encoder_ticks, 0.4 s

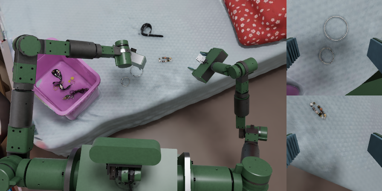R joints 138 -68 -101 -103 43 104 -32, 555 -279 179, 56 31 -76, 75 -58 32, 86. L joints -27 94 38 -86 -111 49 -59, 547 32 140, 23 -10 -97, -35 -94 1, 86. Camera -42 -31 1237, 36 0 -93, 4 -100 2
3617,1276,904,873,2541,3227,1687,86,1742,3123,2475,1072,782,2602,1381,86

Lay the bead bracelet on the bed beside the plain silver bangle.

3853,1144,753,1341,2579,3261,1436,86,1633,3054,2457,891,794,2592,1295,86
